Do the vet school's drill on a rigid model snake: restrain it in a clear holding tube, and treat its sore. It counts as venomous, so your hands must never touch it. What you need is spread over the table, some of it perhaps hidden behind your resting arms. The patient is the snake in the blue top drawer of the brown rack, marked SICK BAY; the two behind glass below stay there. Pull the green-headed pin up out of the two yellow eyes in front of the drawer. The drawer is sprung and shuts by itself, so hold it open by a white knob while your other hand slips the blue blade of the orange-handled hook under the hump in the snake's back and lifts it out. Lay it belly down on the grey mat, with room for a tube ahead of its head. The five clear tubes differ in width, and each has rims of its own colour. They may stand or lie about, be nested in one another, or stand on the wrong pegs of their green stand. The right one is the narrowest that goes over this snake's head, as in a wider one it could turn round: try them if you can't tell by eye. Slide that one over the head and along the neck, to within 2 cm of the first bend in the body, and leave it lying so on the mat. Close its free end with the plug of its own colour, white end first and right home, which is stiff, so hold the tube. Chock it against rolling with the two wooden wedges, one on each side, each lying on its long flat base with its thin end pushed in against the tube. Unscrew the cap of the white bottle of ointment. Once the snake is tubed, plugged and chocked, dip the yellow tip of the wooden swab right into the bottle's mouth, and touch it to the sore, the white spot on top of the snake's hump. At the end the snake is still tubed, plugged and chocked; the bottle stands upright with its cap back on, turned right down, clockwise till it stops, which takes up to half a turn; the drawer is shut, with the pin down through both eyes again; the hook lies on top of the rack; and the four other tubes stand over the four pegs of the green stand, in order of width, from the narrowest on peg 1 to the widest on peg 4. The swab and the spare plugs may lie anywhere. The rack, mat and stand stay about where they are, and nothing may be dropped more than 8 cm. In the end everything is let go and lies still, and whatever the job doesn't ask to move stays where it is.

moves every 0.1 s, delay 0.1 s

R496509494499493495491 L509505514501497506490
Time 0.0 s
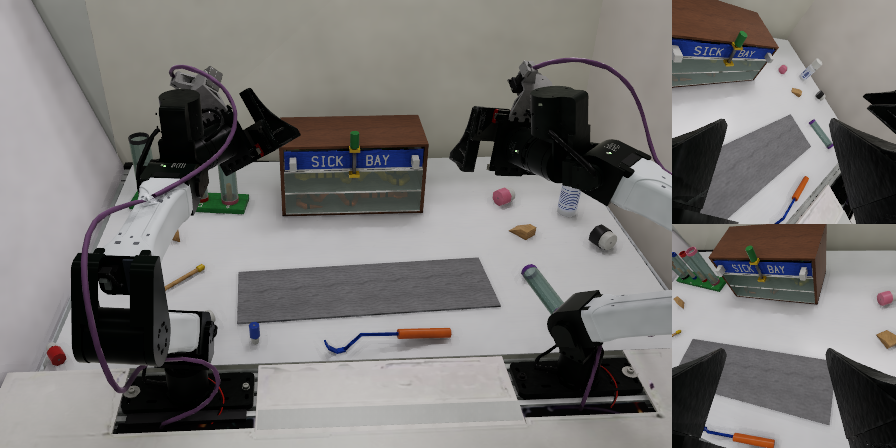C533 R560630506463518591592522533095 L477626509557502582567441454096

R492519488497486491491 L519510529502494511490
R488529481496478485487 L529515547503490518477
R487537477495473482492 L530511560507486523484
R484544472495467478485 L528502571513481527476
R481549468494463475489 L526496575517480528487
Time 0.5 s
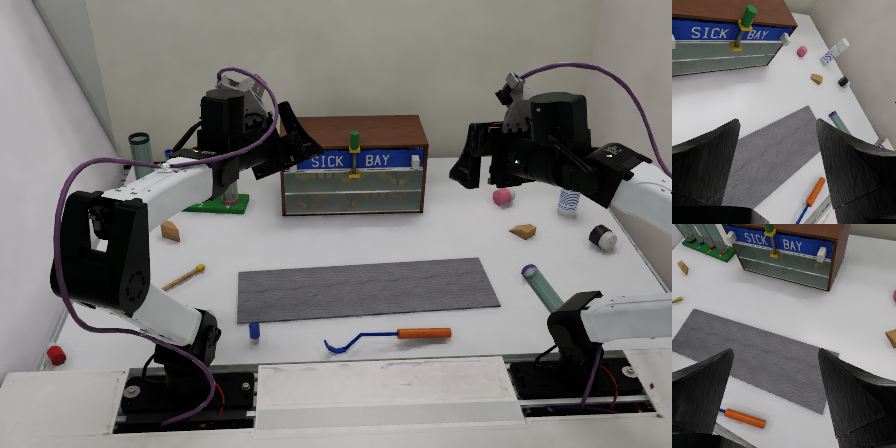C533 R557636502452525584588515545080 L488637518556517581575448459071

R479552464494459474484 L525489574519480527489
R478553462494458473490 L523486572519480526500
R479555462493457473486 L519485563517482522500
R481555462493457473492 L516484555516485519500
R481553461494456474495 L510482543514487515500
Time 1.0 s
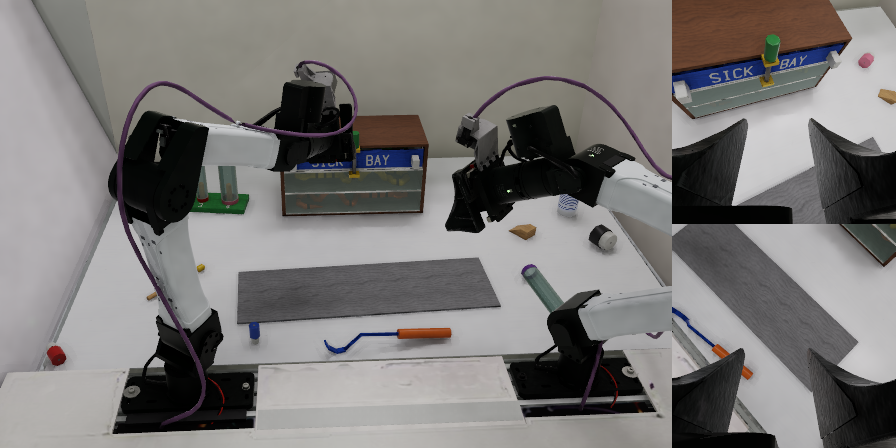C533 R549655491433553552559497580057 L504648545533527591594485471056

R482552460494456474500 L508481535512489512500
R484547462495458477500 L506480525510492508500
R487542465495461479500 L505480518509494505500
R489533471497466483500 L502480511508496502500
R490524476498470487500 L501480508507498500500
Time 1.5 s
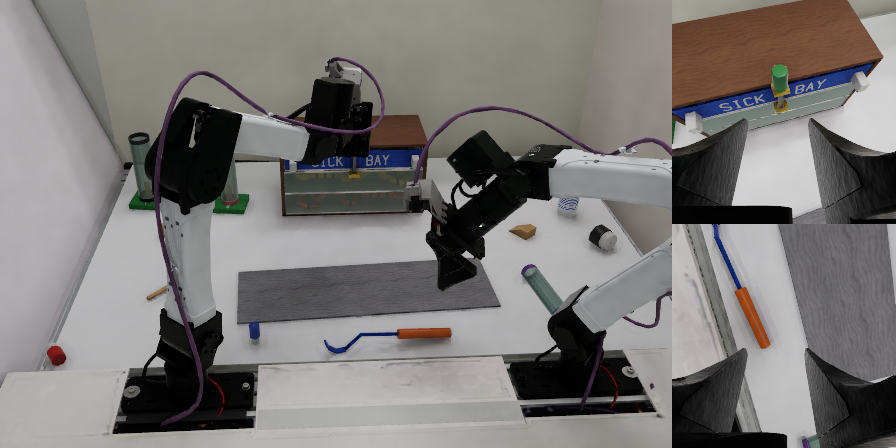C533 R543675479439578513517497598054 L508649555521525595598500479056

R491515481499476491500 L502480506507499499500
R491509486499480493500 L502480505506499499500
R493504489499485496500 L503480505506499498500
R495501491499488498500 L503481505506499498500
R497498493499492499500 L503483504505500498500
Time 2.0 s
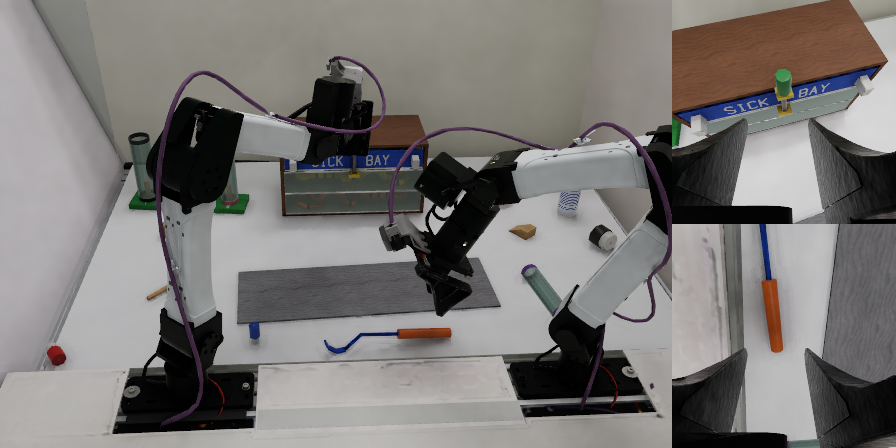C533 R540685473451587495489500599054 L507648556519524595598502480056

R498496494499494500500 L502489502504500499500
R498495494499496501500 L501496501
R498495495499497501500
R498495495499497501500
R498495495499497501500
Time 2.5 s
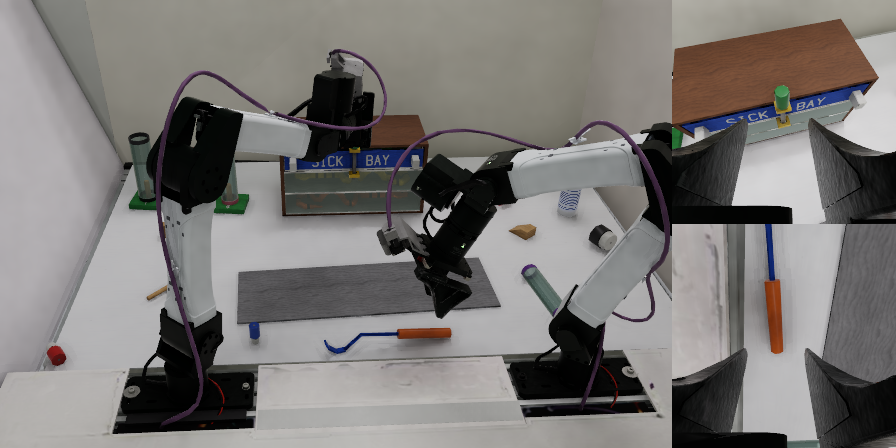C533 R540686472453588493485500599054 L508643557519518597598502481056

R498495495499497501500 L500502499
R499496497 L500502499
R500498498 L500502499
L500502500
L500502499
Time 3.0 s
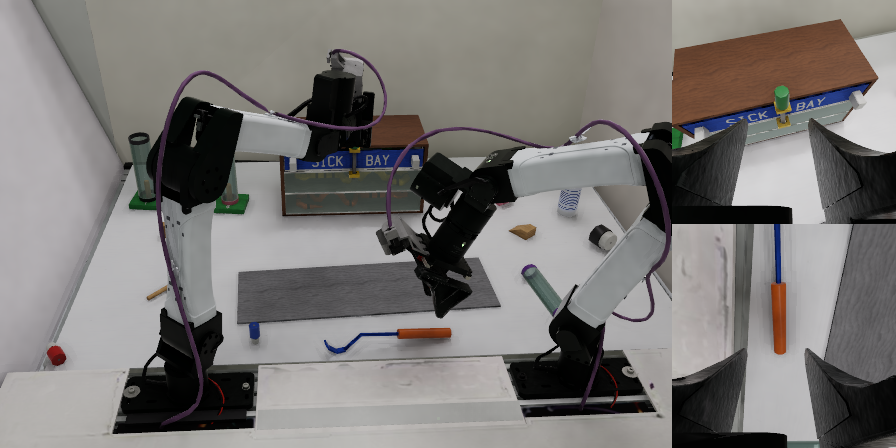C533 R539685471453588490482501598054 L508643557519518597598502481056

L500502499
L500502499
L500502500
L500502500
L500502500
L500502500
L499502500
L500502500
L500502500
L500502500
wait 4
L503507510499500500488
L506513520499500500488
L508516526500500500491
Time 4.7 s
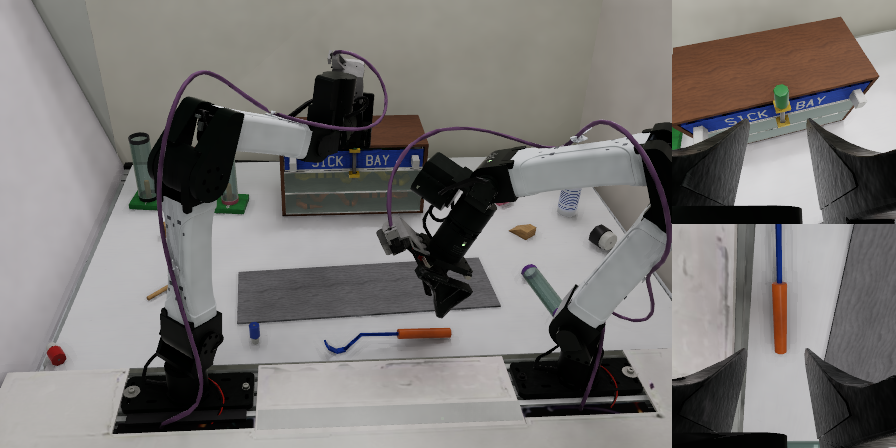C533 R539684471453587490482501598054 L509645558519519596598502481049

L508514527
L503505525503500498500
L502495525505500496500
L501489522506500495500
L502489519506501496500
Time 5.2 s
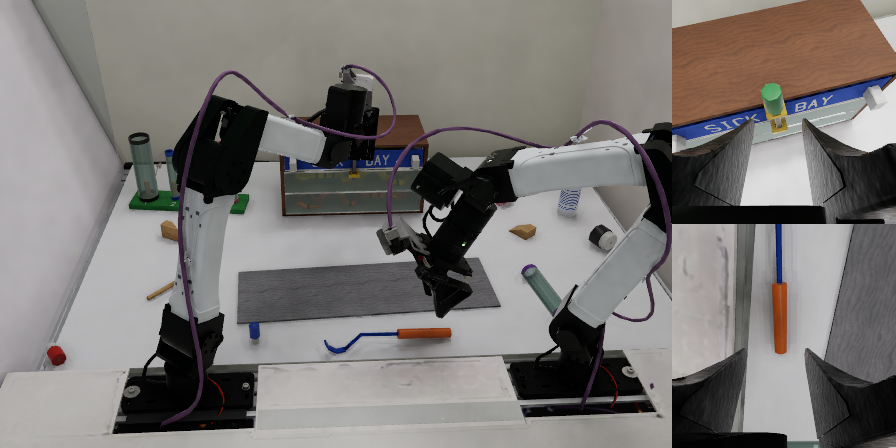C533 R539684471453587490482501598054 L511655565517524595598505481044

L502491516505501496500
L501492515505501496500
L500490512505501497500
L499488509505501497500
L499485508505501497500
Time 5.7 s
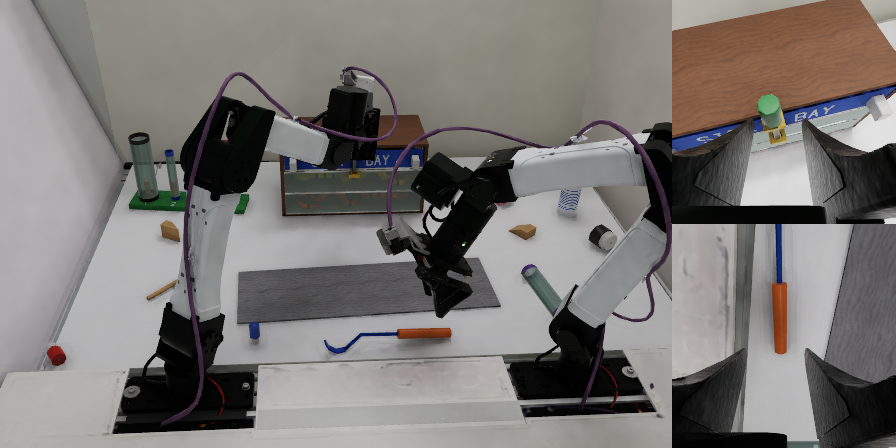C533 R539684471453587490482501598054 L512657569517524596598504481044

L499484507505501497500
L499485507505501497500
L499485507504501497500
L499487506504501497500
L499490504503501498500
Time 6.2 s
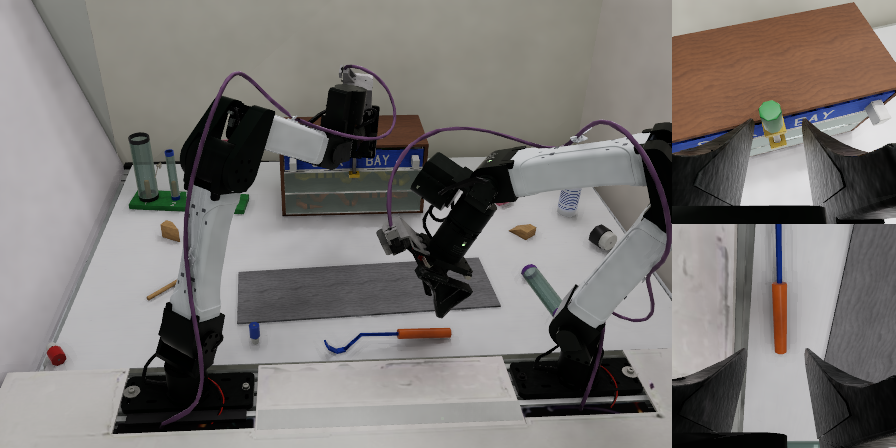C533 R539684471453587490482501598054 L512656570518521596598503481044

L500495501
hold
hold
hold
hold
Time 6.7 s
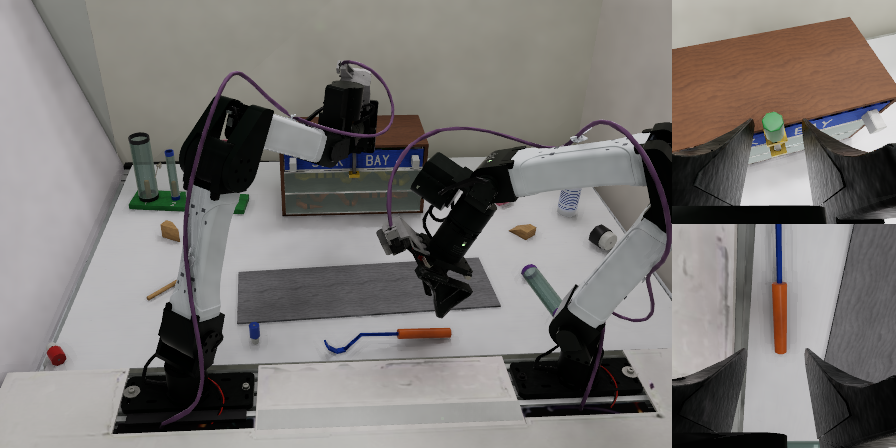C533 R539684471453587490482501598054 L512653571519519596598501480044

L499501499499500501460
L499501499499500501460
L500501499499500500470
L501501498499500500482
L501501498499500500482
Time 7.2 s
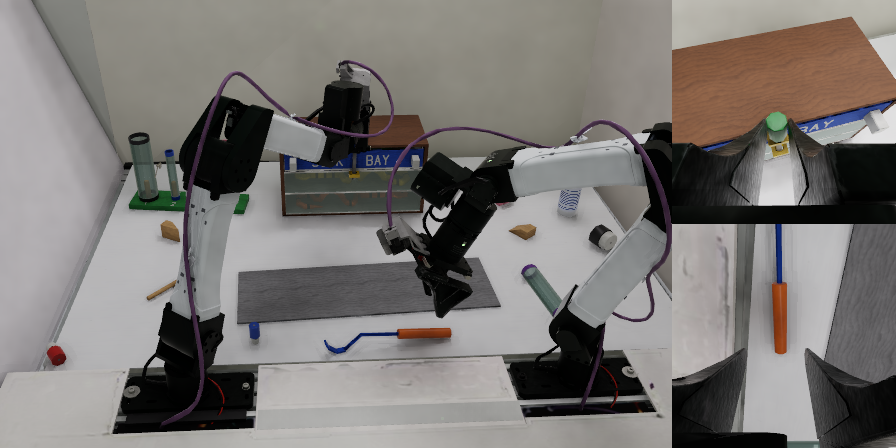C533 R539684471453587490482501598054 L512654571519519596598502480018

L501501499499500500482
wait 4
L500490499
L500479499
L500469499
L499460499
L499453500503499498490
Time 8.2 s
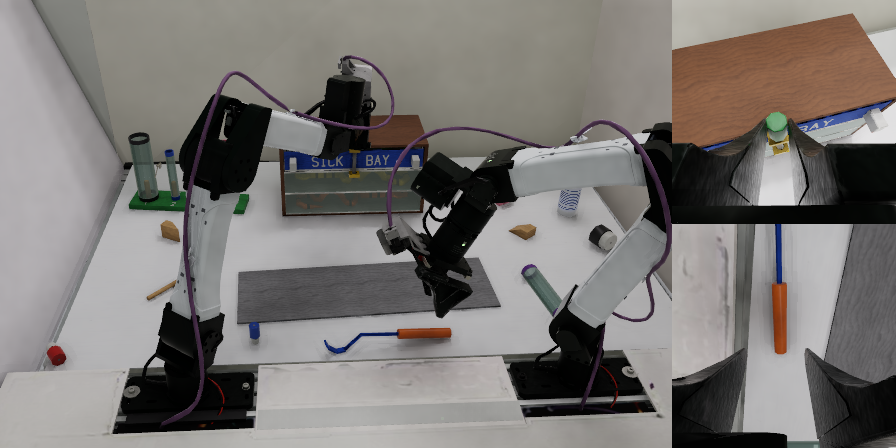C533 R539684471452587490482501598054 L512652571518523596598503480018

L498445500505499497490
L498441499506500497490
L498440498506500497490
L498439498506500497490
L497440498506499497490
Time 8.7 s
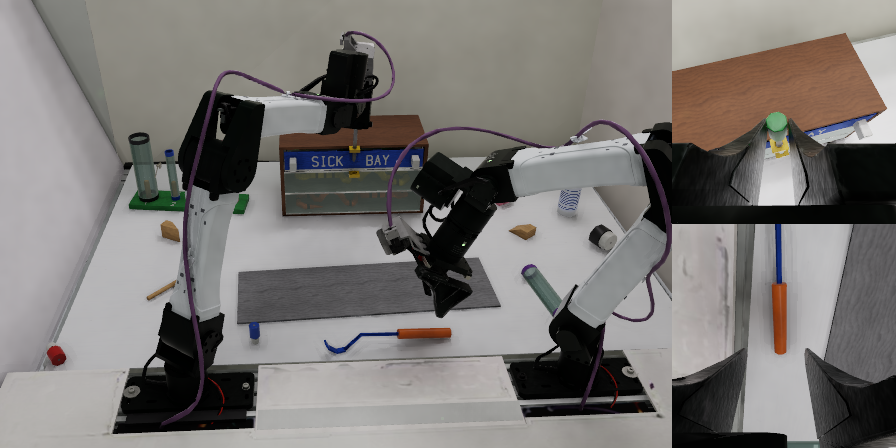C533 R539684471452587490482501598054 L512641572518525595598504480019

L497453497505499497490
L497467497505499498490
L488490485499501507490
L480503474494503517490
L472512462489506526490
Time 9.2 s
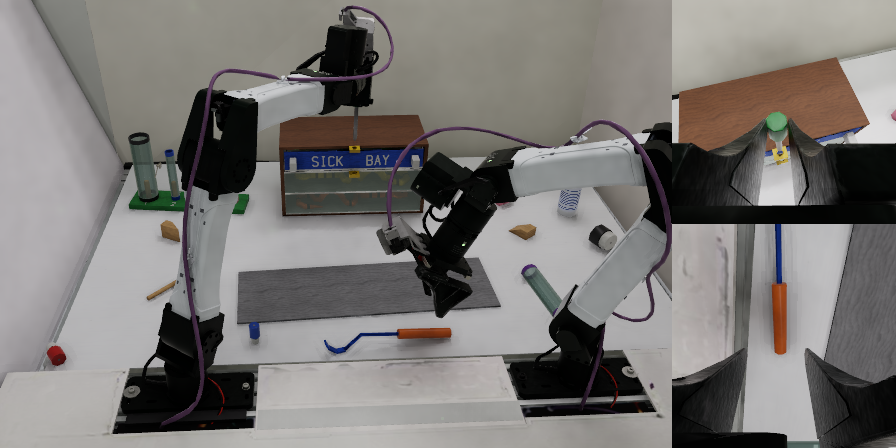C533 R539684471452587490482501598054 L512631571518524595598504480018

L467518455486509532490
L464530453482512538490
L463543453479515543490
L462556455475518545490
L462563456473521546490
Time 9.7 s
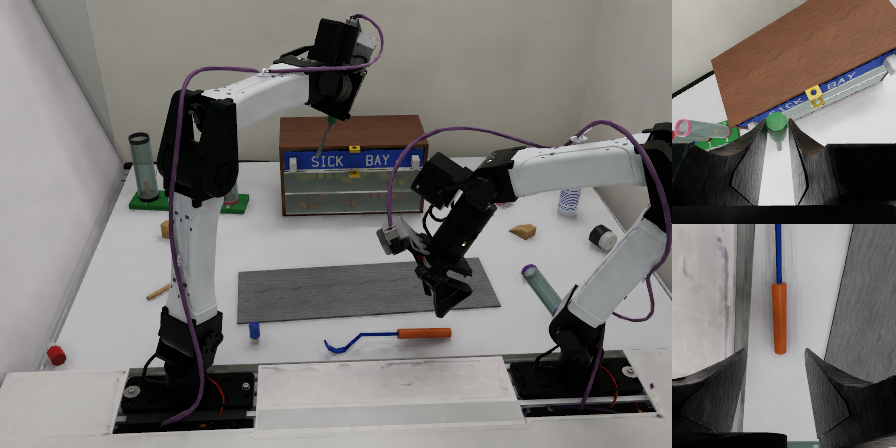C533 R539684471452587490482501598054 L501636557516545588588534466018

L462564458471524545490
L462562459470526543490
L461561462469527540490
L460566465468528539490
L461574468465530537490
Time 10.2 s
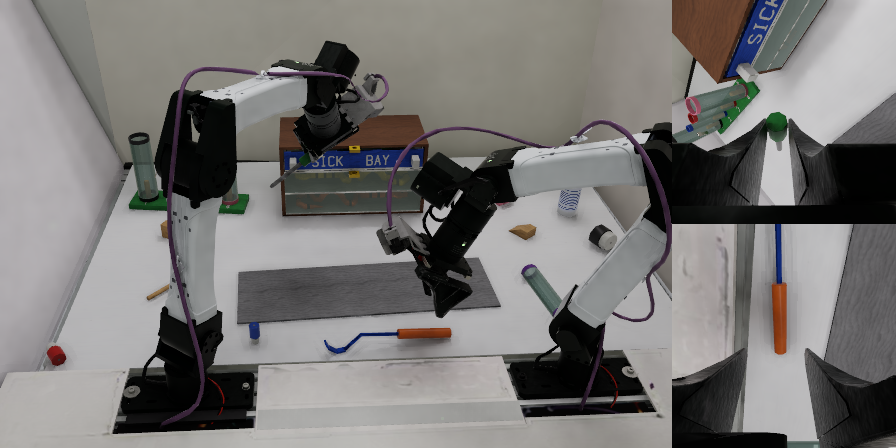C533 R539684471452587490482501598054 L491652545509573568555553436018

L463581470462532535490
L466580474461532531490
L468576476462531527490
L473567481466528521490
L477558484469526517490
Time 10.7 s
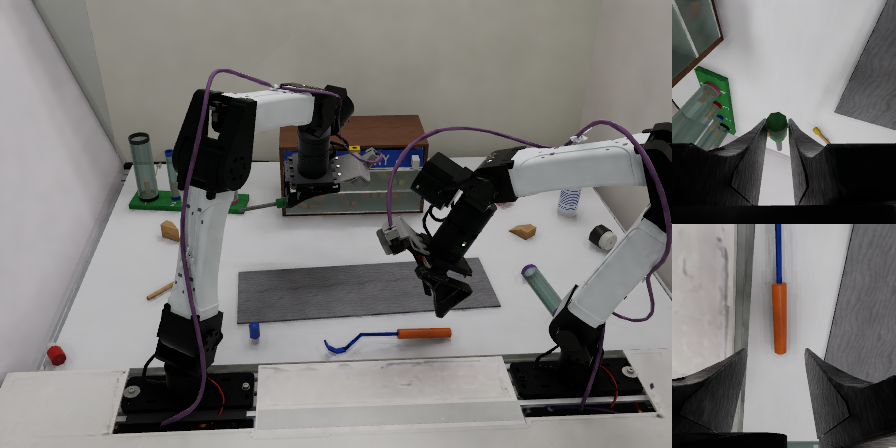C533 R539684471452587490482501598054 L480677537493595531507532405018

L481547487474521513490
L485537490478518510490
L488525492483514507490
L490517493487510505490
L491511492490507504490
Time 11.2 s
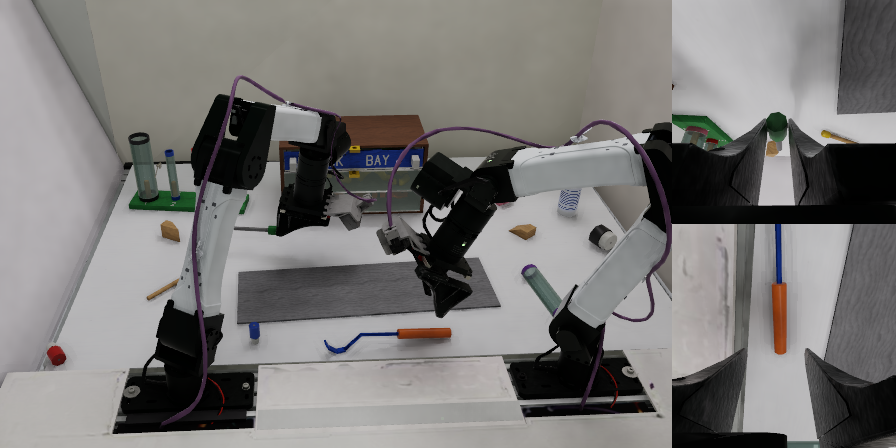C533 R539684471452587490482501598054 L476692535485598511483508402018

L491509492491504504490
L492508492492503503490
L492509492493502503490
L491509491493501503490
L491509491493501504490
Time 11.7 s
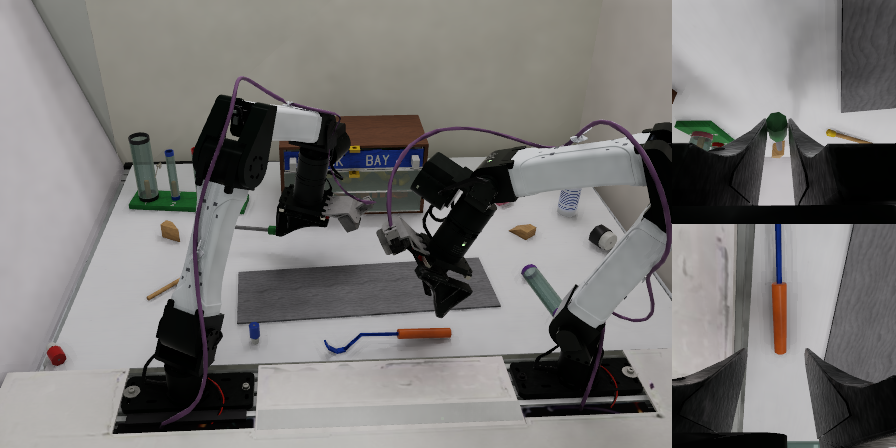C533 R539684471452587490482501598054 L475692536485599509479506402018

L492509491494500503490
L494506493495500502490
L497502496
L499500497
hold
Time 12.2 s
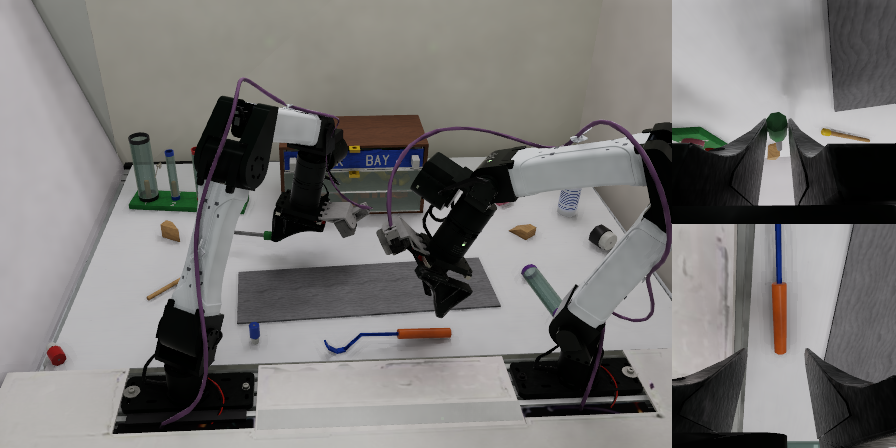C533 R539684471452587490482501598054 L473694534483598503479500402018

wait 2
L501508500
L500515500
L500521500
L501527500
L501527502
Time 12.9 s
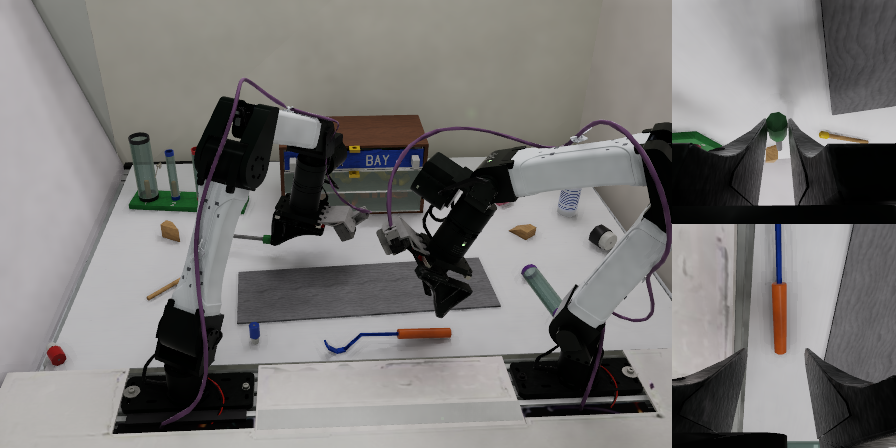C533 R539684471452587490482501598054 L473696533482598502479498402018

L502525504
L503517505
L503511505503500499490
L502506504
L501505503
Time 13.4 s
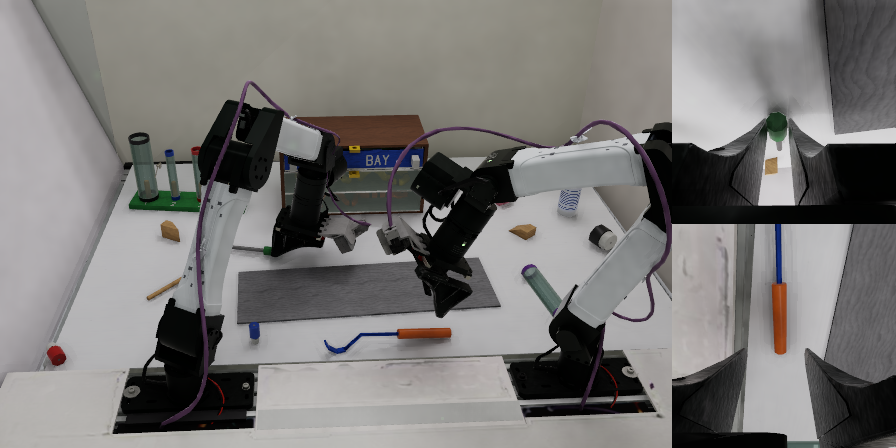C533 R539684471452587490482501598054 L473703533482598502479498402018

L501505501502500500522
L501504501502500500522
L501503501501500500521
L501501502
L501500502
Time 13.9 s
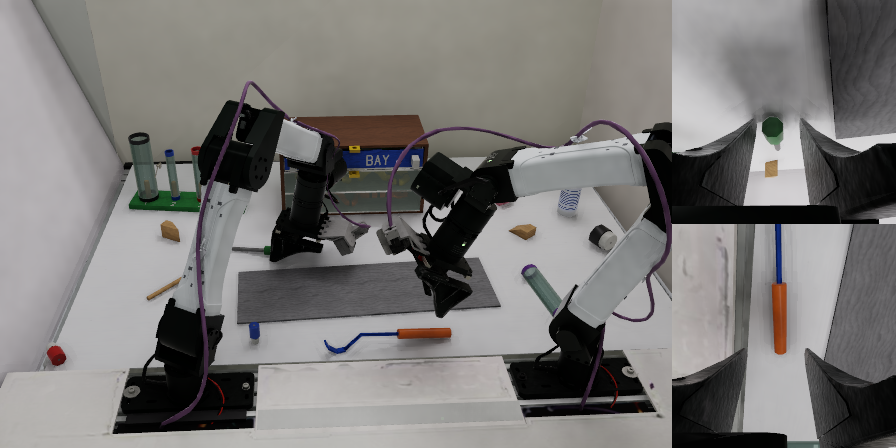C533 R539684471452587490482501598054 L473704533482598502479498402039

hold
hold
hold
hold
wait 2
R496511500500500500489
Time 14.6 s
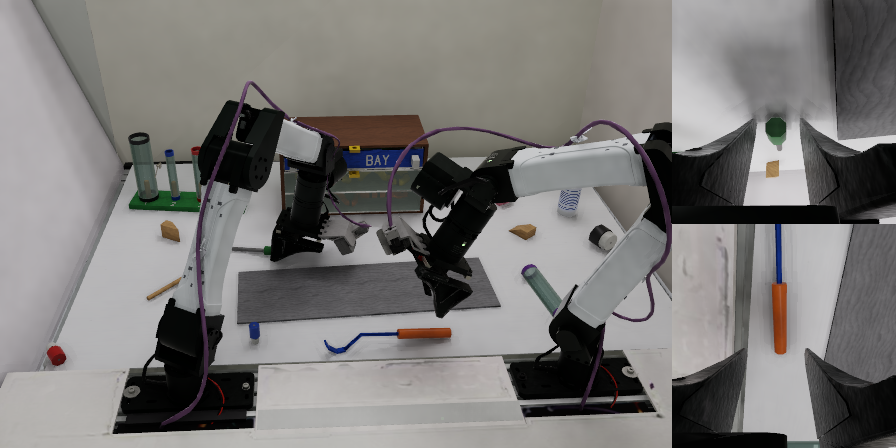C533 R539684471452587490482501598054 L473704533483598503479499402040

R492523500500500500489
R488532500500500500490
R485534500
R482529501
R481524502501500503500
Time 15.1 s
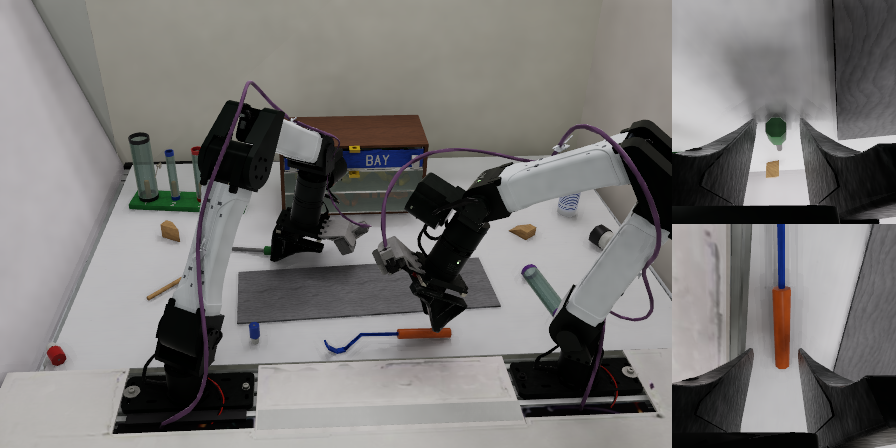C533 R538694470455589489481503598042 L473704533483598503479499402040

R483518502501500504500
R485515501501500503500
R488511501
R489509500
R492507500
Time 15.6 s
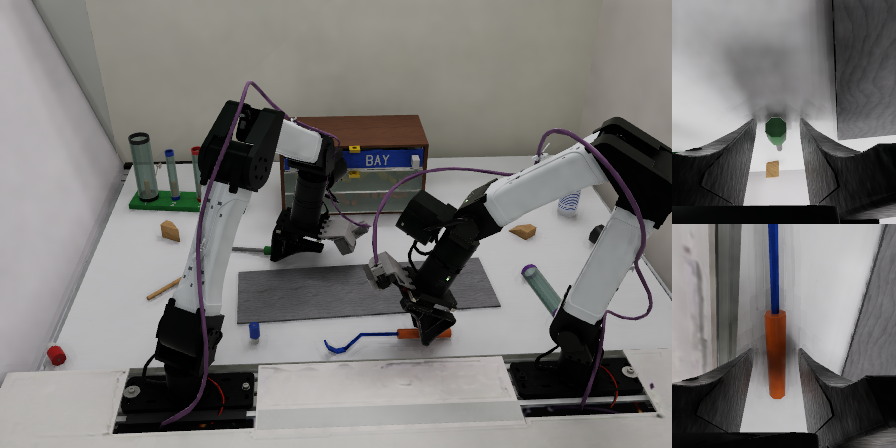C533 R535701471453588490481501598042 L473704533483598503479499402040

R495504499
R496503499
R497502499
R498502498
R498502498
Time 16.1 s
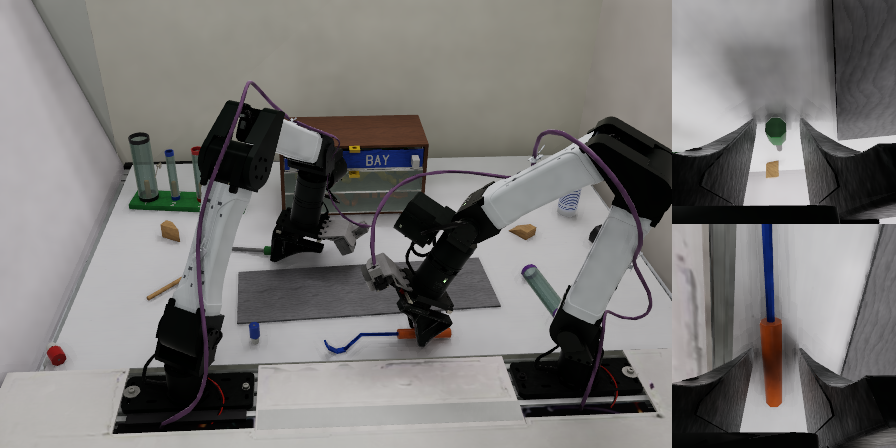C533 R533702471452587491481500598042 L473704533483598503479499402040

R499502498
hold
hold
hold
hold
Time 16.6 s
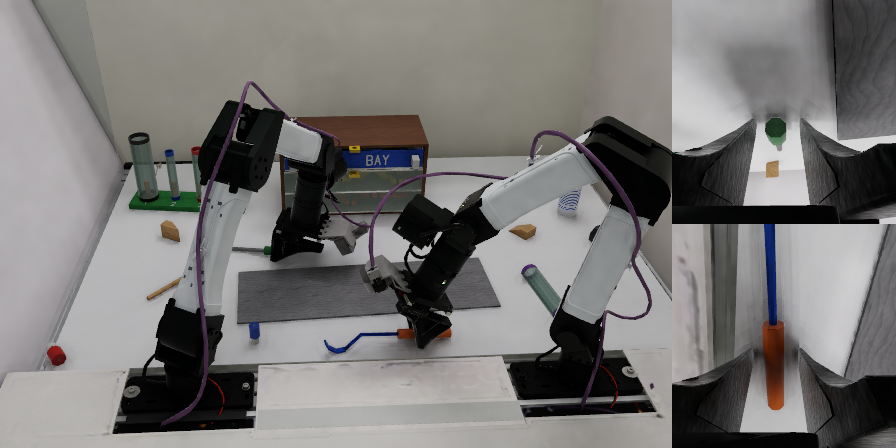C533 R533703471453587490481501598042 L473704533483598503479499402040

R500500500500500500460
R500500500500500500460
R500500500500500500472
R500500500500500500484
R500500500500500500484
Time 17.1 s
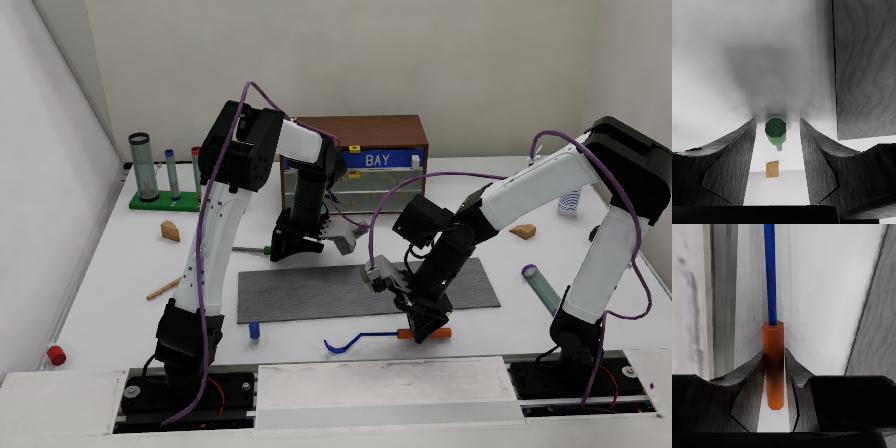C533 R533703471453587490481501598016 L473704533483598503479499402040

R500500500500500500484
hold
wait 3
R500490500 L501491501
R500479500 L502482501
R500470500 L503474501
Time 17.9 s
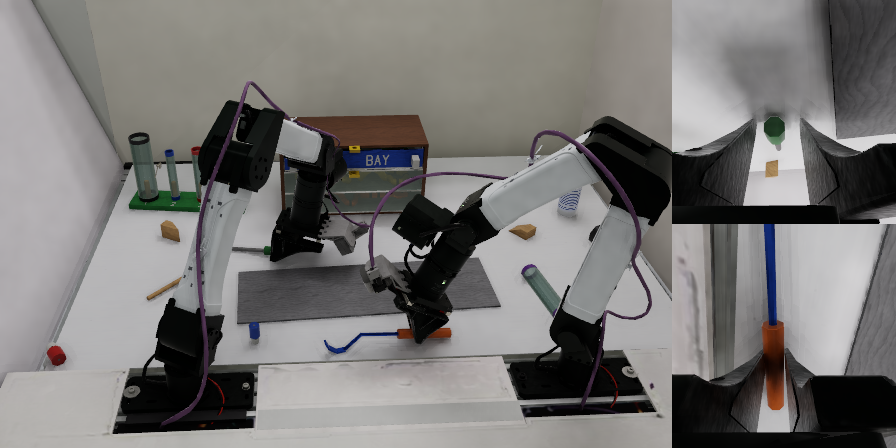C533 R533703471453588490481501598017 L473704533482598502479499402040

R499462501 L503470500
R497463505498504502490 L502467497
R497469508495508502490 L501463496
R496480515489517503490 L497460494503495497500
R493486521484524504490 L493457493506491495500
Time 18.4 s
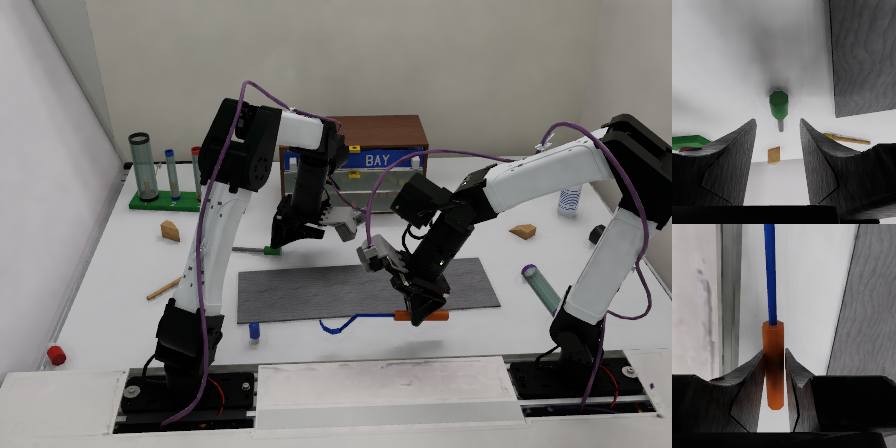C533 R531693472451587491485501599017 L473696534482598501479497402040

R487491528480531506490 L483451490511482491500
R482493531477534508490 L475445489515475487500
R475491535476538511490 L464442486517467484500
R470487540476541514490 L460443485518463482500
R468484542477540515490 L466451486517465482500
